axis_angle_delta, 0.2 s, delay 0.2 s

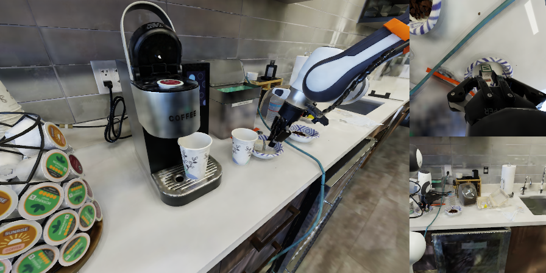R 645 85 45, 18 18 -97, -74 68 -1, 33. Camera 333 618 379, 72 -49 -50, -55 -84 3

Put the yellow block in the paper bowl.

position: 1.1 0.4 0.5; rotation: 0.85 -0.11 -0.51 1.2; gripper: 4.9
